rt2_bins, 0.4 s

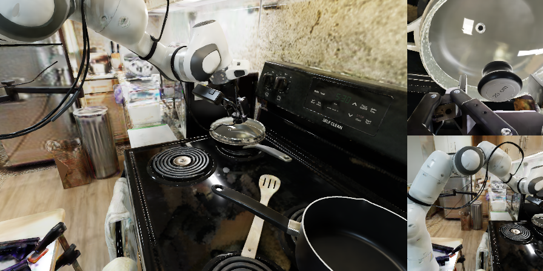R 765 288 171, 42 7 -91, -18 98 -1, 74. Camera 353 -383 477, 34 83 -44, 93 -38 0

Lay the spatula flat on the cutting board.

0 107 87 147 121 143 150 42
